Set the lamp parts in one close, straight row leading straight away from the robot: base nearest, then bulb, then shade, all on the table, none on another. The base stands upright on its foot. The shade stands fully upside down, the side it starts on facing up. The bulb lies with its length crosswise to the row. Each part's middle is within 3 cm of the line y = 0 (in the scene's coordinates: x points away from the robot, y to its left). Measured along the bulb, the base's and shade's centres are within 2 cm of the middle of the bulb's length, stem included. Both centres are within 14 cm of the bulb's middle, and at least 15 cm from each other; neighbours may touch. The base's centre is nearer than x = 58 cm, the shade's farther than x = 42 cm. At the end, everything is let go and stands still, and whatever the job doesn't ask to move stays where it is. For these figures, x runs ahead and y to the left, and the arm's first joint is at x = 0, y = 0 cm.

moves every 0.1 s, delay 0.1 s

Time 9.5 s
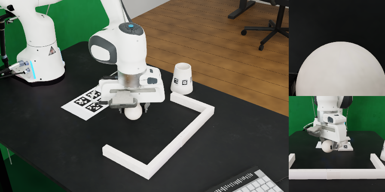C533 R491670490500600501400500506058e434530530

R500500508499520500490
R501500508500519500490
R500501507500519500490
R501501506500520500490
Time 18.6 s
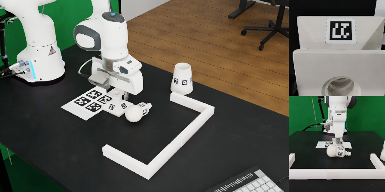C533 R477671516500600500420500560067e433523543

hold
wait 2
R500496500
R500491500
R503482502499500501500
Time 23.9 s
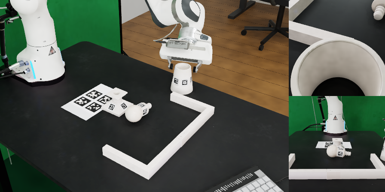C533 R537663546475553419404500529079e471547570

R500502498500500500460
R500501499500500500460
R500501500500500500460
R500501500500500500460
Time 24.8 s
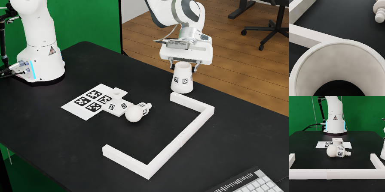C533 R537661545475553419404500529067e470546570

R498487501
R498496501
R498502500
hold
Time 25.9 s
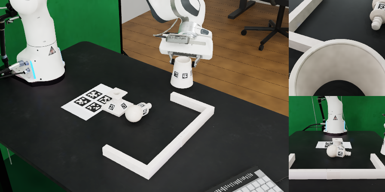C533 R537656545475555420404500529067e467542569

R487497501515498497490
R483496502519498497490
R482497502520499497490
R482498503520499496490
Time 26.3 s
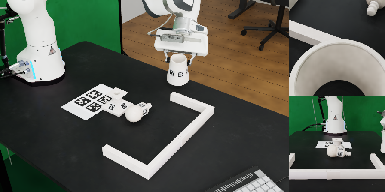C533 R532655546480572433404498527067e459534564

R483499503520498496490
R482500504520498496490
R482500504520499497490
R482500504520498497490
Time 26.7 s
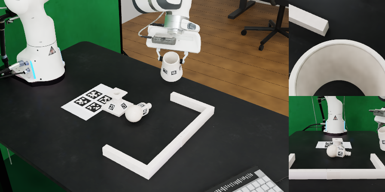C533 R524655548486590459403497524067e447526559

R483500505520498496490
R483500504520498496490
R483502504520498497490
R486505505520499497490
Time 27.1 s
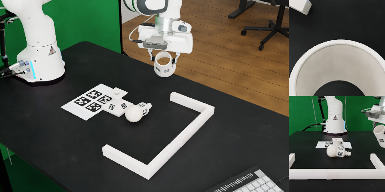C533 R518655549492599485402496520067e440522556

R488507504520499496490
R490510504521498495490
R491513503521498495490
R493515503521499496490
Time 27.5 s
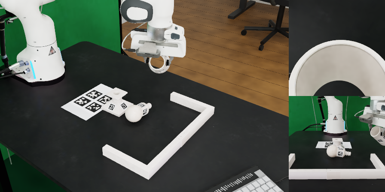C533 R513659551498599513402496517067e438523550

R494514503520499496490
R494513503520499495490
R494513503520498495490
R493514503521498496490
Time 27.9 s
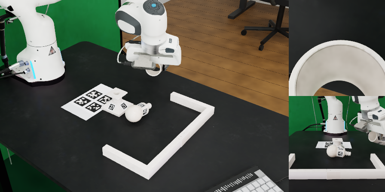C533 R510664552503593537401497515067e437527539

R494514502521499496490
R496514501516499496490
R497514501511499497490
R499512503507500499490
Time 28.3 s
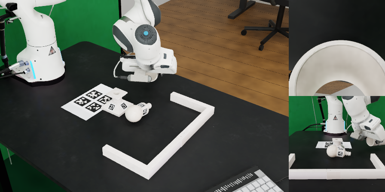C533 R507670552507580559401499513067e435536523

R500510502504500500490
R500509499
R500508499
R501508500501500499490
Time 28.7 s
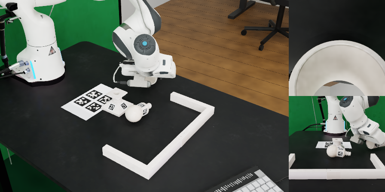C533 R507674553507577563401499512067e436540518

R501508500
R500507498
R500506498
R501503500500500500514
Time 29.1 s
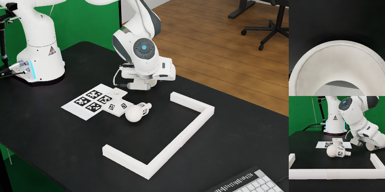C533 R507676553508576564401500512067e436543516

R501502500500500500513
R500501499500500500512
hold
hold
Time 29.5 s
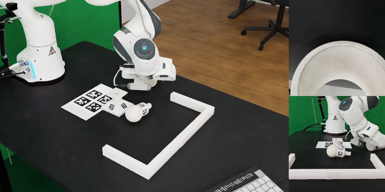C533 R507676553508576564401500512079e436543516

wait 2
R500496500
R500492500
R500481501498500501500
R500474502496501501500
R501473505491501502500
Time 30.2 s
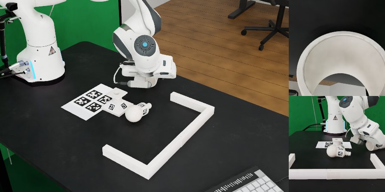C533 R507672553508577563401500512079e435539519

R502477507487501502500
R503482509482501503500
R503484509480501504500
R503485509479501504500
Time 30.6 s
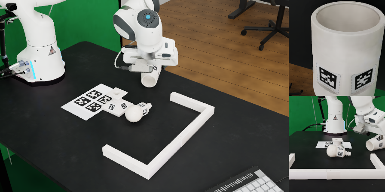C533 R508663555505588546401499513079e435528535

R503486507479502504500
R503487507479502504500
R503488507480502504500
R505491509480502504500
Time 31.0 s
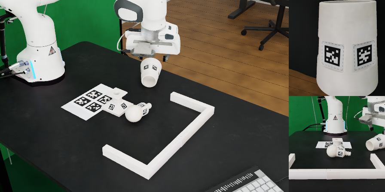C533 R510657559500598519401497515079e435521553

R506495509479502504500
R509498512479501504500
R509499514479501503500
R509501514480502503500
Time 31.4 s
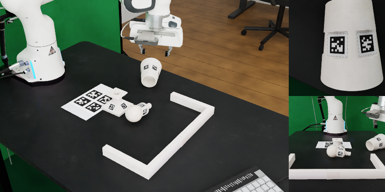C533 R513654564494599490402496518079e436520560

R509502514479502503500
R509506512480502504500
R509509511480502504500
R507513510480501503460
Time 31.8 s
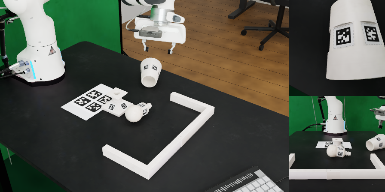C533 R516656569488592462402496521079e444523564

R507514509479501503460
R506514509481501503471
R506513507484502503490
R505510505488501502500
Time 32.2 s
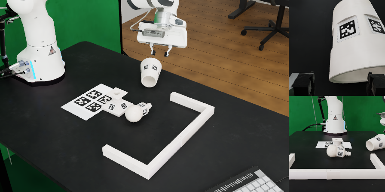C533 R518661573482577438403496523038e456531569

R504507504490501501500
R503506504492501501500
R503506504492501501500
R503506504492500501500
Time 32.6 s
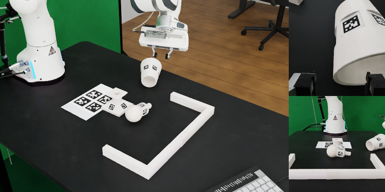C533 R519664574480567429403497525036e462537573

R502504503495500501500
R501504503496501501500
R501503501495501501500
R501503503496500501500
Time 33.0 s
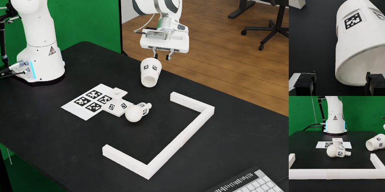C533 R519666575478561423403498525036e466541575

R501503504
hold
R500500498
hold
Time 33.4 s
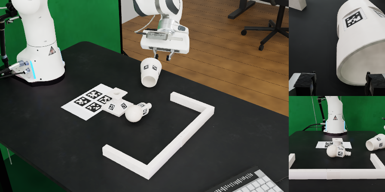C533 R520666576478558422403498525036e467543577

hold
hold
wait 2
R499503497
R498506494
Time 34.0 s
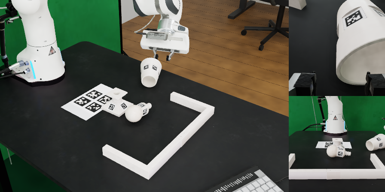C533 R520666576478559422403498525036e467543577

R497513487
R497517482
R497518481
R498515483
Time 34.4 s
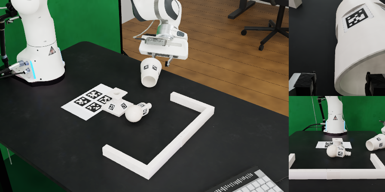C533 R518671570478559422403497525036e468544575

R500507491
R500504495
R500503497
R500503497500501499464
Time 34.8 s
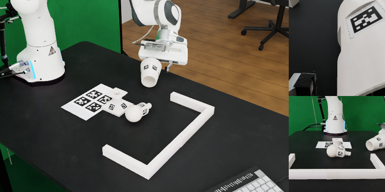C533 R518674567478559422403497525036e469545573

R500502498500501499464
R501500500500500500479
R500501501500500500491
R500501501500500500491
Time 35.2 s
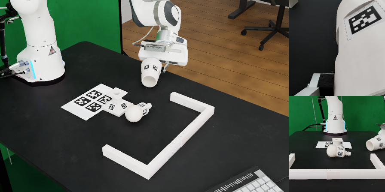C533 R518675566478559422403498526010e469544573

R500500500500500500491
R500493500
R500487500
R500480500
R499478500
R499487500
R499495500
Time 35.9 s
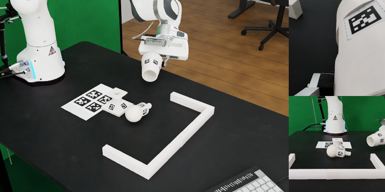C533 R518668566478559422403498526010e466541573

hold
hold
hold
hold
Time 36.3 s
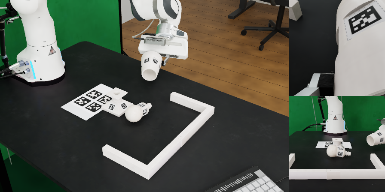C533 R518668566478559422403498526010e465540573

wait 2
R500497496501499501491
R500495493503498501491
R501489486509496502491
R501485481513494503491
R500480475516493504491
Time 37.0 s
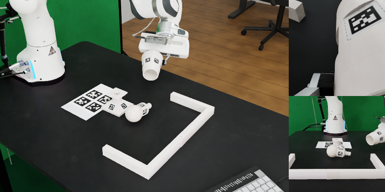C533 R518664563479564426403494522010e462537570

R500480475516493505491
R500481477517493505491
R501480477517493505491
R500481476517492505491
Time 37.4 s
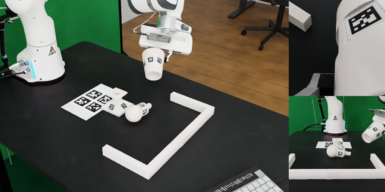C533 R519656552482579441402484509009e451528563

R500483475517492505491
R501490473517493505491
R502494471517493505491
R502499470517493505491
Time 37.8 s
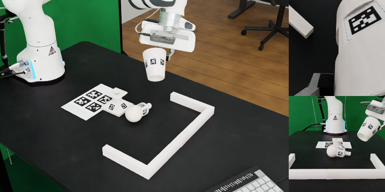C533 R519650541481589459403476493009e442523558

R503499470517493504491
R504500469517493504491
R504501469517492505491
R504502469517492505491
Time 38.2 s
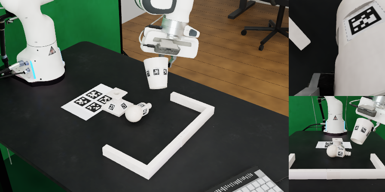C533 R519649527479596480406474477009e441524551

R504502470517493505491
R504504470517493505491
R504506469517493505491
R505509469517493505491
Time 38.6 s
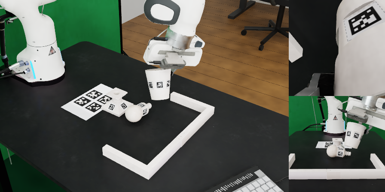C533 R520651514473596500412476460009e443529541

R505510470517493505491
R505511472517493505491
R505510474515494504491
R504507482509496503491
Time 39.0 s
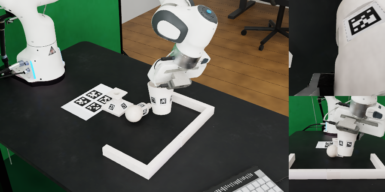C533 R521655502466592520418482446009e447538530

R503508488506497502491
R502509492505497502491
R501511490505498502491
R501508491504499501491
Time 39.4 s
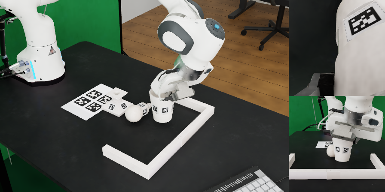C533 R521659496462588528421485440009e450545524

R501506496
R502506499501499500491
R501509499
R501510498
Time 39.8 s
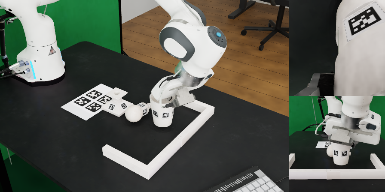C533 R521661495462587530422486439009e451548522

R500506498
R501504499
R501504499
R501504499
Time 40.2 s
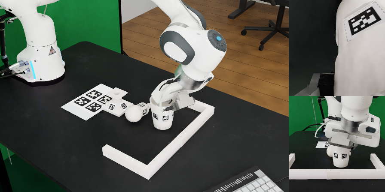C533 R521663495462587530422487439009e451550521

R500503499
R500502499
R501501499
hold
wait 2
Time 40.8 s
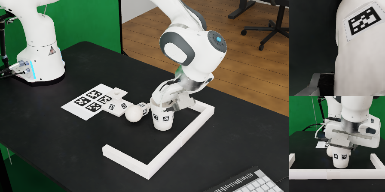C533 R521664495462587530422487439009e452550521

hold
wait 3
R500500500501500501527
R500500500501500501527
R500500500500500500520
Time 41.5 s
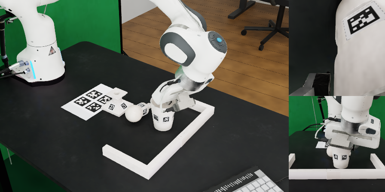C533 R522664495461587530422486439024e452551521

hold
hold
hold
hold
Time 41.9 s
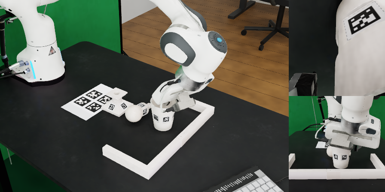C533 R522664495461587530422486439035e452551521

R501496499
R503492497
R507482494
R511475493
R512467493501500501540
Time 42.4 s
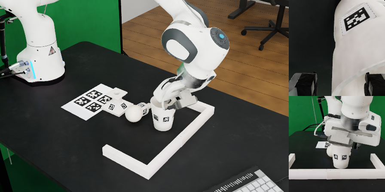C533 R523660493462588529422486439035e452550522

R511463494501500501540
R508463495501500500530
R506465496501500500511
R503476498
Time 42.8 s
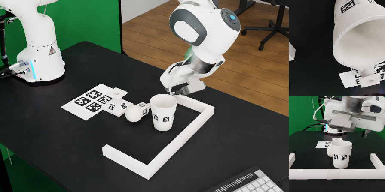C533 R527645490461587530422486439078e451548523

R503485499
R501496500
hold
hold
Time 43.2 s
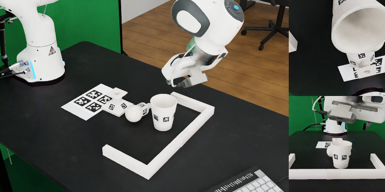C533 R528639489461587530422486439079e451546524

hold
hold
hold
hold
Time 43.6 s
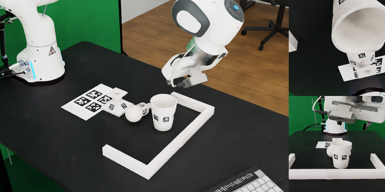C533 R528639490461587530422486439079e451546524

hold
hold
hold
hold
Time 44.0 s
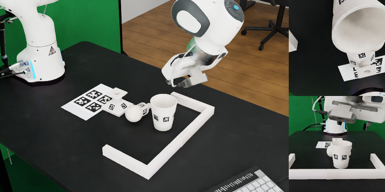C533 R528639490461587530422486439079e451546524

hold
hold
hold
hold
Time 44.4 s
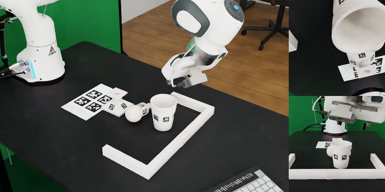C533 R528639490461587530422486439079e451546524

done
